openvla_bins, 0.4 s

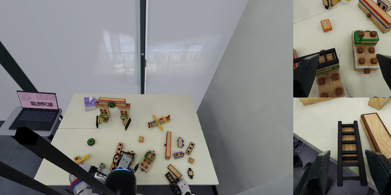R 164 517 858, -52 -18 83, 81 -40 42, 47. L -85 369 829, 45 -18 87, 84 41 -35, 79. Camera 1000, 2 -68 -73

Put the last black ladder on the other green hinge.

125 129 134 127 127 128 11 128 128 128 128 128 128 249
